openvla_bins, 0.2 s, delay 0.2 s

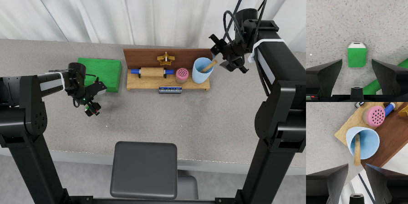R 244 -155 729, -12 7 99, -69 -72 -3, 33. L -270 18 837, 2 37 93, -66 -69 29, 59. Camera 814, -2 -37 -93

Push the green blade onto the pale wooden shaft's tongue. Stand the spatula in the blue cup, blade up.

127 128 134 128 127 128 96 128 130 133 128 128 128 175
